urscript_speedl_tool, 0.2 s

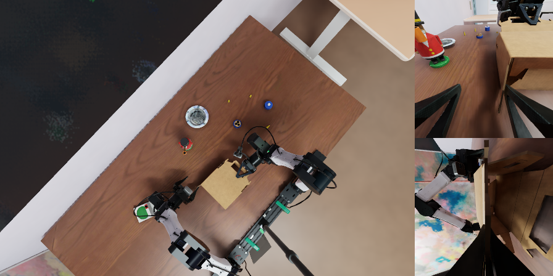R 136 1252 -7, -72 27 -64, 20 96 19, 3. L -89 1302 -49, 63 34 70, 73 3 -68, 70. Camera 1345, -1 99 13, 100 1 0

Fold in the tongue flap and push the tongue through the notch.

speedl(in_tool([0.000, 0.000, 0.000, 0.00, 0.00, 0.00]), a=5) # right
rq_move(255) # right
speedl(in_tool([0.004, 0.060, -0.001, 0.02, 0.00, -0.04]), a=5) # left
rq_move(92) # left
